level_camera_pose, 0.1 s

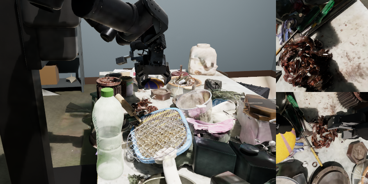R 58 273 844, 0 86 50, 100 0 0, 87. L 34 358 1022, 9 91 -40, 33 35 88, 75. Camera 476, 0 34 94, 100 -1 0
R514568461500586550600500500087 L508590506509591460533535588075

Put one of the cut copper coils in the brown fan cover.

R514568461500586550600500500046 L508593504508591460533535588062
